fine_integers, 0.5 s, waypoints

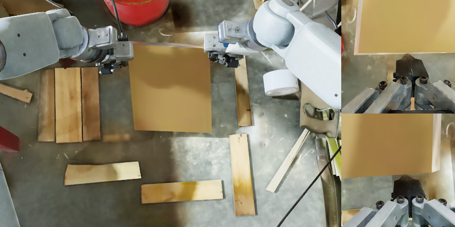R 508 -118 149, 5 37 -93, 100 -2 4, 0. L 508 106 151, 5 -38 -92, -100 -1 -5, 0. Camera 132 12 1330, 20 -1 -98, -6 -100 0
50799,-11832,14885,-20456,-20190,-4372,0,50768,10631,15115,20277,-20232,4492,0

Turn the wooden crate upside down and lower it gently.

53333,-9687,10970,-20276,-21347,-6917,0,53192,8802,10960,20247,-21287,6954,0
